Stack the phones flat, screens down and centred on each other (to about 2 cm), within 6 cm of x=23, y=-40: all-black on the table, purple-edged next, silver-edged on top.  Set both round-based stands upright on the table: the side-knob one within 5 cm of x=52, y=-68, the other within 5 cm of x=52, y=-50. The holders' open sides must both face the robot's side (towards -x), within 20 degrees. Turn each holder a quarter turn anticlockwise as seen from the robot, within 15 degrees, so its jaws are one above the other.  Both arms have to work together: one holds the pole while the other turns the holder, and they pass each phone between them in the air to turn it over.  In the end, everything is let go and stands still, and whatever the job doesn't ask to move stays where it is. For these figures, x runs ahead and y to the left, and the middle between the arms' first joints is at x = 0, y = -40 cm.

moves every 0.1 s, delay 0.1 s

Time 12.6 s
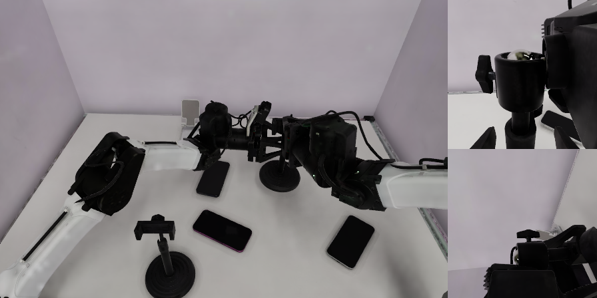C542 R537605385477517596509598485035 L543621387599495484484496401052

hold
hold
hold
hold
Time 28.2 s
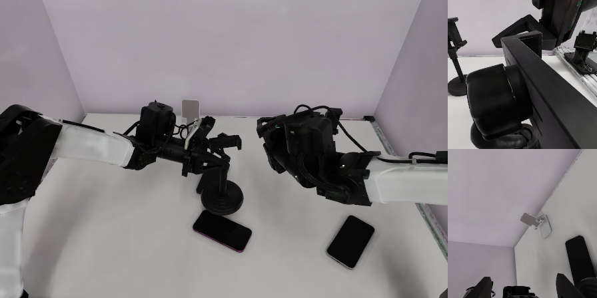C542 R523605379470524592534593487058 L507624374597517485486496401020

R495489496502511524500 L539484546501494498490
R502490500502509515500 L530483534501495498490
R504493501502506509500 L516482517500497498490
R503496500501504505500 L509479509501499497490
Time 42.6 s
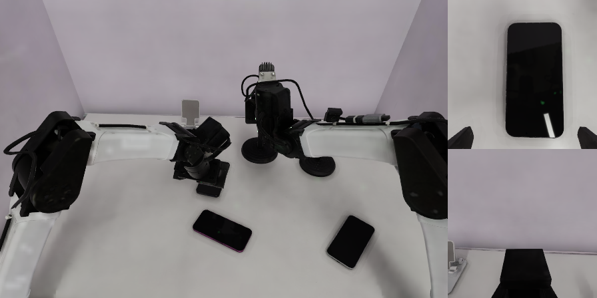C542 R527607421501516599600496499025 L488657390509588547597502477093

L514527520
L517526523
L515514520503500496500
L512503517504501495500
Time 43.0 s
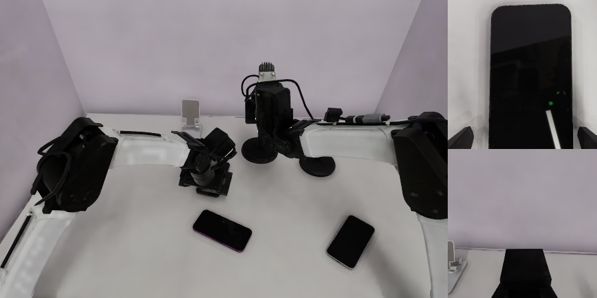C542 R527607421501516599600496499025 L491668392507589544597504477093

L507499512503501497500
L504498510
L502498508
L501498507
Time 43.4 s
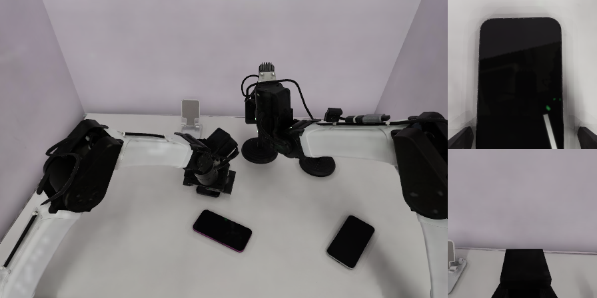C542 R527607421501516599600496499025 L494669394509588546597502476093

L501498507
L500498507
L500498506
L499498504
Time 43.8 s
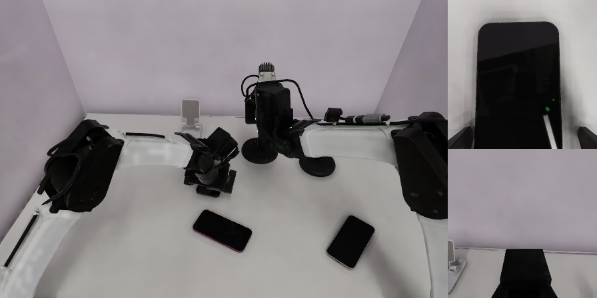C542 R527607420501516599600496499025 L494669395510588546597502476093

L500498502
L500498501
L501498500
L501498500
hold
L501498500
L501498500
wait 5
L500499500500499500460
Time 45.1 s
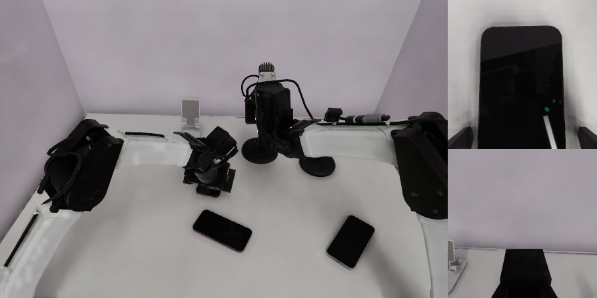C542 R527607420501516599600496499025 L494669396510588546597501476093

L500499500500499500460
L500499500500500500470
L500499500500500500479
L500499500500500500479
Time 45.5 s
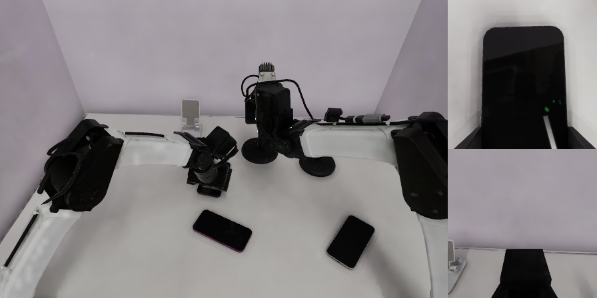C542 R527607420501516599600496499025 L494669396510588546597501476072

L500499500500499500478
L500493500
L500488500
R500500500 L499475495500500494490
R500498500 L499463489501501487490
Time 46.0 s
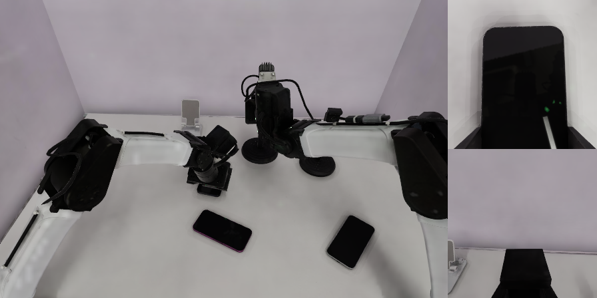C542 R527607420501516599600496499025 L494668396510588546597502476072

R500501500 L498453478501502475490
R500503500 L500438472503502463490
R500505500 L508427473505502453490
R500509500 L518421477508502446490
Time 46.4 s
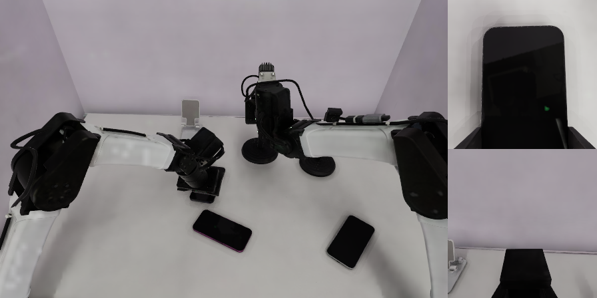C542 R527607420501516599600496499025 L489664386522588541596487475072

R500512500 L526419478508503443490
R500516500 L529420474508504442490
R500518500 L531417472507505441490
R500520500 L530412470507505441490
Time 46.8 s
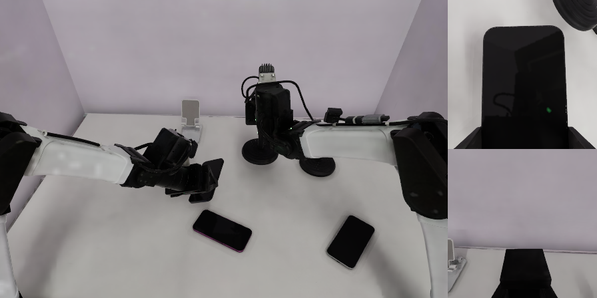C542 R528608420501516599600495499025 L490650376556571543583449477072

R499521501 L530405468508506440490
R499522501 L530400465509506439490
R499524502 L528398462509506440490
R498526502 L525397458509507441490
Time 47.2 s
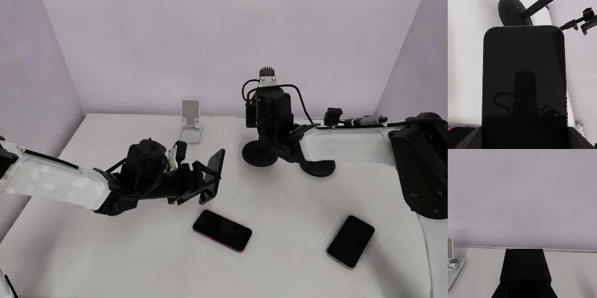C542 R528610420501516599600496499025 L495637368580539545552418479072

R498529502 L516405465509506449490
R498532502 L508416473509504457490
R498534502 L501435484509502469490
R498534502 L497454490508501479490
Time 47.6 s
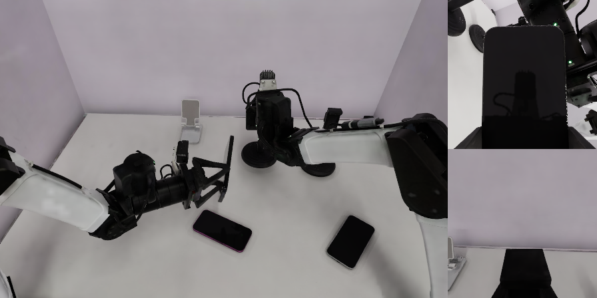C542 R528612420501515599600497499025 L503620358591504542516404475072

R498532502 L495470494506500487490
R498531502 L495479495505500491490
R499528502 L495484494505501493490
R499526502 L495485494505501493490
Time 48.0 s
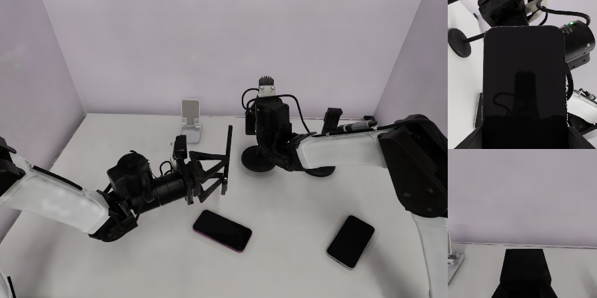C542 R528616420501515599600496499025 L503614358591495542507404473072

R499524501 L496485495505501494490
R499522501 L498485496504501494490
R499522501 L499487497504500496490
R499522501 L499491498503500497490
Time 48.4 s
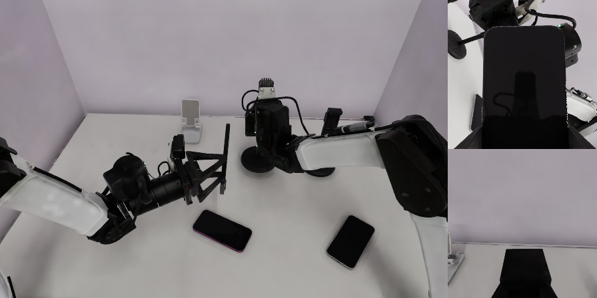C542 R528616420501515599600497499025 L502612357590491542504404471072

R499522501 L499495499
R500521501 L499498500
R500515500
R500505500
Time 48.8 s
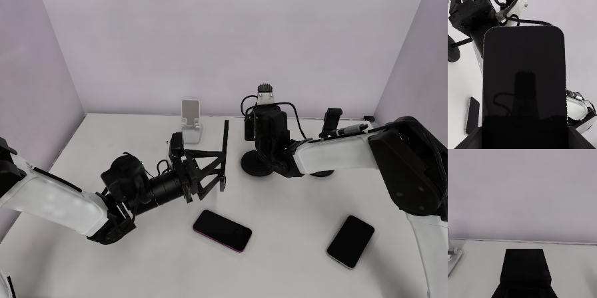C542 R528620420501515599600496499025 L502610357590488542501405469072

R500505500
R500505500499500499525
R500505500499500498525
R500505500499500498523
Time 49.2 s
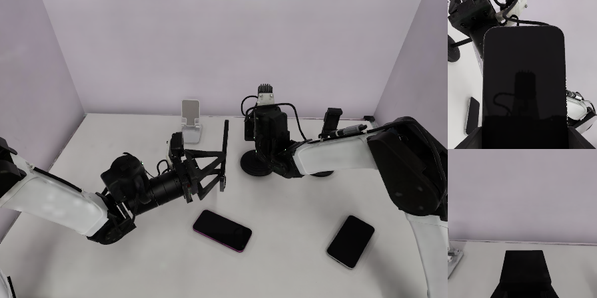C542 R527620420501513599600498499037 L502610357590488542501405469072

R501510499496500496500
R501513499495500496500
R501513499495500496500
R501512499496500496500
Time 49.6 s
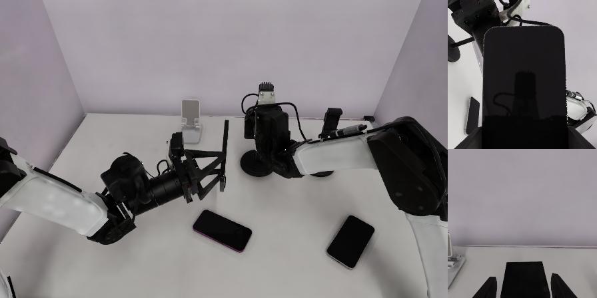C542 R527619420501512599600499499049 L502610357590488542501405469072

R500509493497500497500
R500505487498500498500
R500501470498498500500
R499494454498497503500
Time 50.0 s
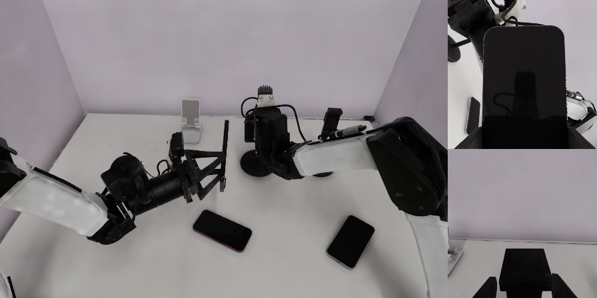C542 R528623419501516599600496500049 L502610357590488542502405469072

R497480444496491514500
R495463442496486526500
R494460446493480536540
R492468448489475541540
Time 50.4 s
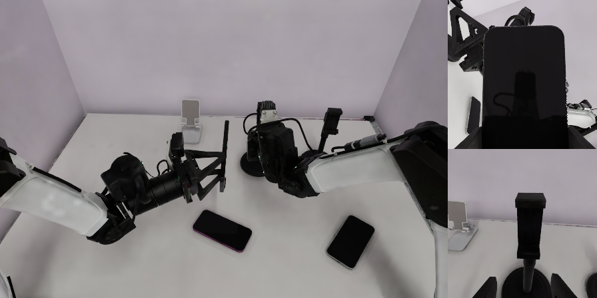C542 R527623403491522597600503509056 L502610357590488542502405469072

R487480449485471542531
R485487449482469543507
R484488450482468543500
R486485451482468544500
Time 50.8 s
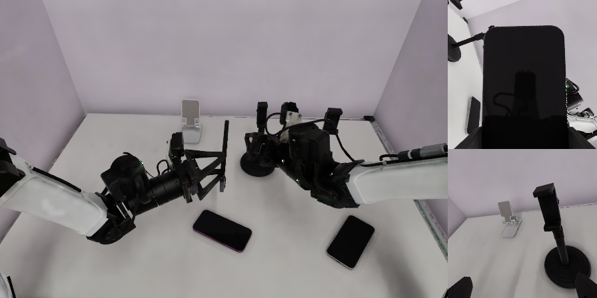C542 R525618387459526588587540529093 L502610357590488542502405469072

R484479451483468545500
R481472451484467547500
R479465451485467548500
R479461450486467548500
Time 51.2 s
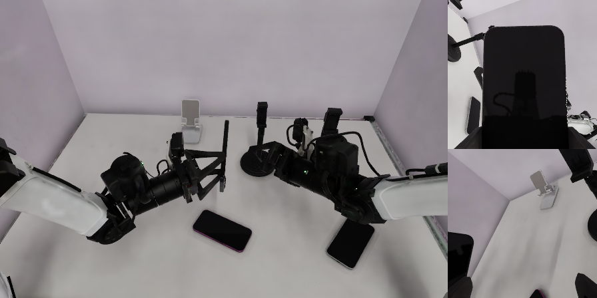C542 R523620374430522568557575534093 L502610357590488542502405469072

R476459457489470544500
R472460465492473539500
R473467479496480528500
R478473488499487519500
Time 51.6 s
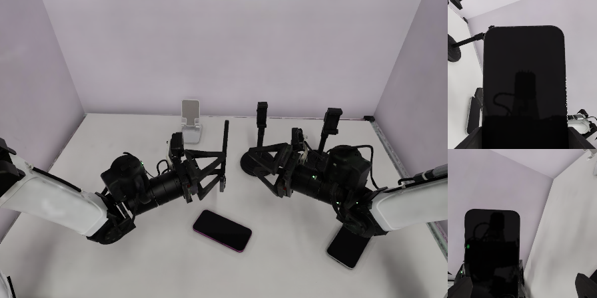C542 R516615365412502548518594530093 L502610357590488542502405469072

R484471491502491513500
R489468494505494511500
R494472496505496509500
R496478497505497507500
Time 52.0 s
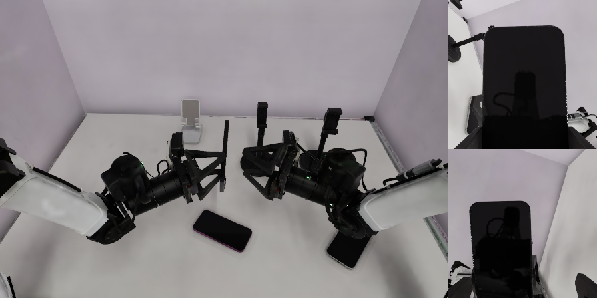C542 R512613363410495542508596527093 L502610357590488542502405469072

R496481497504497505500
R496482497504497505500
R496484497504498504500
R497489498503499503500
